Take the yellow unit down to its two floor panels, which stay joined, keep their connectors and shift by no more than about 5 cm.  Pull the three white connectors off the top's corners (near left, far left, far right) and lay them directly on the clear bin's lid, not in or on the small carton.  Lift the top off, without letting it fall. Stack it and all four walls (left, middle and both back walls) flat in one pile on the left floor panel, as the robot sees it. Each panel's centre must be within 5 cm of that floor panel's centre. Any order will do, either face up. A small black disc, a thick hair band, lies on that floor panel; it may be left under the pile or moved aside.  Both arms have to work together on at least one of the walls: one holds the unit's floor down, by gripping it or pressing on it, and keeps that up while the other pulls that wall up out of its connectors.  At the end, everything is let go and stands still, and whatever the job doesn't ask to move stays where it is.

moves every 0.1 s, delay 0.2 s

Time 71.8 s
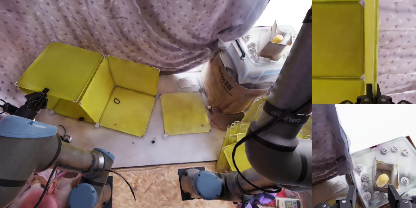C565 R629561378519581555596495474049 L375674352540500592500400500005

L479452486495496487495
L471449481494495482495
L472448481494495483495
L472449482494495482495
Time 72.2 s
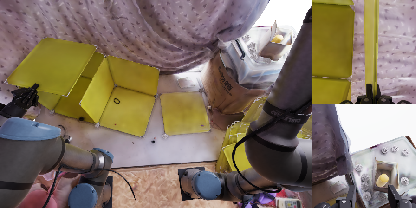C565 R629561378519581555596495474049 L371660350537499593489401504005

L472449481493495482495
L473451482494496483495
L475453483494496484495
L481464487496497488495
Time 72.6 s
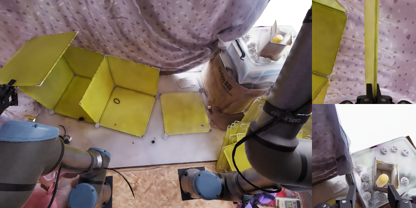C565 R629561378519581555596495474049 L360641343531499595466406510005

L486474490496497491495
L493487495499499496495
L497494498
hold
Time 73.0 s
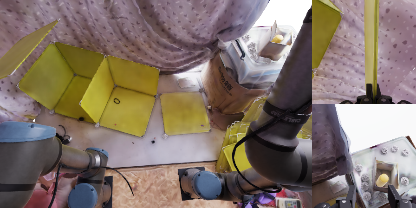C565 R629561378519581555596495474049 L353629338528500596453413514005

hold
hold
R495503505
R479513520498499503500
R454527541496499506500
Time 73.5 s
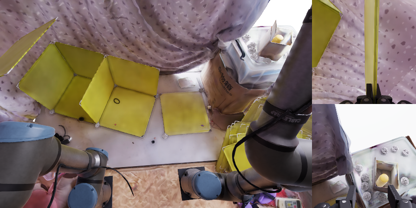C565 R628561378519581555596495474049 L353628338527500596452413514005

R426543559494498510500
R397558570492497511500
R370572572489497512500
R409551546492498508500
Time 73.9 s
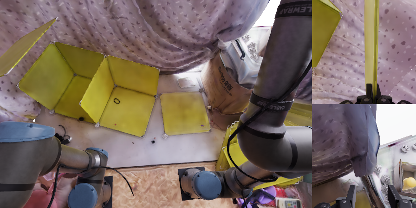C565 R610572393511585552597502475049 L353628338527500596452413514005

R394557539491499507500
R367571534489498508500
R380562528490498506500
R375567513489499505500
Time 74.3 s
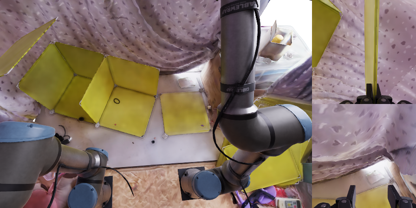C565 R570593411500591542597510477049 L353628338528500596452413514005

R353578499487500503500
R370570497488500503500
R375570481488500501500
R364578464487500500500
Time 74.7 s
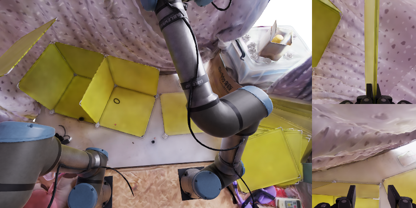C565 R518620416493596527596513477049 L353628338528500596452413514005

R379568466489500500500
R394565457491500498500
R395568444491501496500
R408559450492500497500
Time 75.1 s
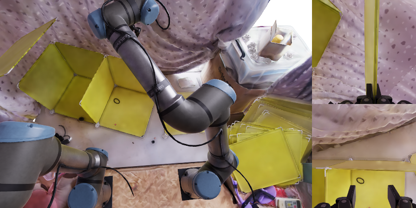C565 R475643406493599514596511475049 L353628338528500596452413514005

R427551451493501497500
R435549450494501496500
R426554440494501495500
R457535462496500497500
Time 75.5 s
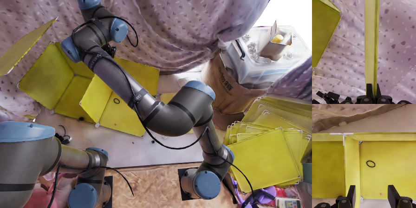C565 R444663388496600505596505474049 L353628338528500596452413514005

R482517484
R496507496
R500503501
R500502501
